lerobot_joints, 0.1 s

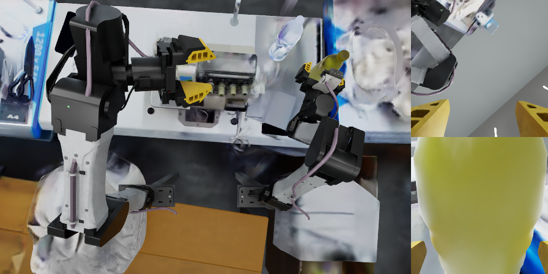R joints -23 120 37 75 1 0, 442 -406 386, 91 -39 -14, -39 -92 0, 94. L joints -13 94 118 -64 64 -94, 310 -6 751, 13 -95 -29, 68 -12 72, 56. Camera 161 -9 1166, 7 1 -100, 0 -100 -1
{"right_j1.pos": -22.6, "right_j2.pos": 120.4, "right_j3.pos": 37.0, "right_j4.pos": 75.0, "right_j5.pos": 0.5, "right_j6.pos": -0.4, "right_grip.pos": 100, "left_j1.pos": -12.9, "left_j2.pos": 94.0, "left_j3.pos": 118.0, "left_j4.pos": -64.0, "left_j5.pos": 64.0, "left_j6.pos": -94.4, "left_grip.pos": 60}

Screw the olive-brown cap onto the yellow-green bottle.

{"right_j1.pos": -22.6, "right_j2.pos": 124.6, "right_j3.pos": 38.8, "right_j4.pos": 76.3, "right_j5.pos": 0.5, "right_j6.pos": -0.4, "right_grip.pos": 100, "left_j1.pos": -12.9, "left_j2.pos": 94.0, "left_j3.pos": 118.0, "left_j4.pos": -64.0, "left_j5.pos": 64.0, "left_j6.pos": -94.4, "left_grip.pos": 60}
